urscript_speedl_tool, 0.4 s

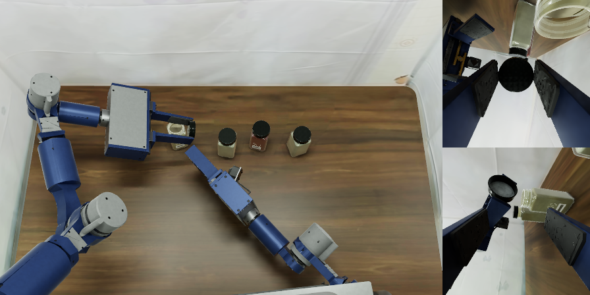R -54 1085 339, -66 9 75, 16 99 2, 64. L -77 1066 396, 92 38 -1, -6 17 98, 40. Camera 1205, 0 95 32, 100 0 0

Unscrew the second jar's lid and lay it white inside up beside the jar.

speedl(in_tool([0.018, -0.029, -0.005, 0.12, 0.00, 0.28]), a=5) # right
rq_move(63) # right
speedl(in_tool([0.007, -0.010, 0.002, 0.06, -0.24, 0.01]), a=5) # left
rq_move(255) # left
